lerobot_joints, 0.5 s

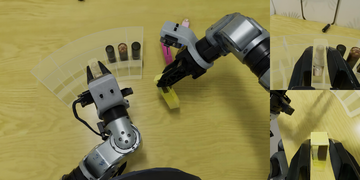R joints -83 -50 69 34 63 51 71, 288 -79 100, -19 73 -66, 63 -42 -65, 21. L joints -34 18 -48 -13 -34 14 73, 338 55 114, 96 21 -18, 21 -98 0, 18. Camera 119 14 708, 25 -5 -97, -19 -98 0
{"right_j1.pos": -83.1, "right_j2.pos": -49.6, "right_j3.pos": 68.8, "right_j4.pos": 33.9, "right_j5.pos": 63.3, "right_j6.pos": 51.0, "right_j7.pos": 70.8, "right_grip.pos": 26, "left_j1.pos": -34.0, "left_j2.pos": 17.9, "left_j3.pos": -48.4, "left_j4.pos": -12.7, "left_j5.pos": -33.8, "left_j6.pos": 13.5, "left_j7.pos": 73.3, "left_grip.pos": 22}

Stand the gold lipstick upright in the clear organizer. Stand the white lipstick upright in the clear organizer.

{"right_j1.pos": -83.1, "right_j2.pos": -49.5, "right_j3.pos": 68.8, "right_j4.pos": 33.9, "right_j5.pos": 63.3, "right_j6.pos": 51.0, "right_j7.pos": 70.8, "right_grip.pos": 0, "left_j1.pos": -30.9, "left_j2.pos": 15.9, "left_j3.pos": -47.9, "left_j4.pos": -7.2, "left_j5.pos": -29.4, "left_j6.pos": 9.0, "left_j7.pos": 68.7, "left_grip.pos": 0}
